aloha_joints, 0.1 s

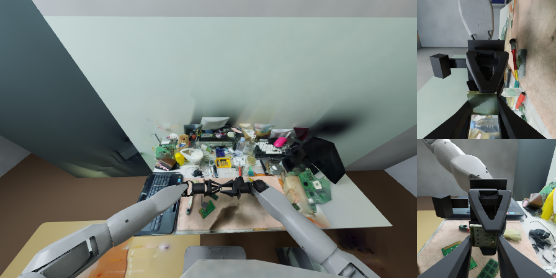R joints -2 -33 32 91 -29 14 65, 409 -19 133, -5 100 0, 100 5 0, 29. L joints 19 45 -61 -93 -67 -37 -28, 415 -6 135, 5 -100 -1, -1 1 -100, 30. Torso joints -205. Base. Camera 157 59 801, 69 0 -72, 0 -100 0
[0.335, 0.791, -1.068, -1.631, -1.166, -0.652, -0.497, 0.34, -0.035, -0.574, 0.562, 1.591, -0.511, 0.250, 1.127, 0.32, -0.205, 0.000, 0.000, 0.000]

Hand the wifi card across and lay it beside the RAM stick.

[0.336, 0.791, -1.070, -1.631, -1.166, -0.659, -0.500, 0.20, -0.035, -0.574, 0.562, 1.591, -0.511, 0.250, 1.122, 0.52, -0.205, 0.000, 0.000, -0.001]
